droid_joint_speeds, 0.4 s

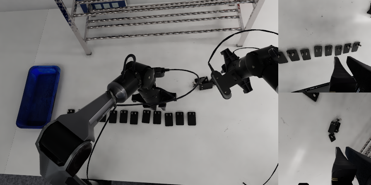R joints 18 98 -74 2 50 -102, 375 -160 128, 32 15 -94, 81 48 35, 20. L joints -33 105 -77 -13 64 -24, 280 63 88, -8 -19 -98, -6 -98 20, 26. Camera 22 20 823, 39 14 -91, 4 -99 -14

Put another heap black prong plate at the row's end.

[-0.02, -0.01, 0.01, 0.06, -0.01, -0.03, 0.80, 0.00, 0.00, 0.00, 0.00, 0.00, 0.00, 0.73]
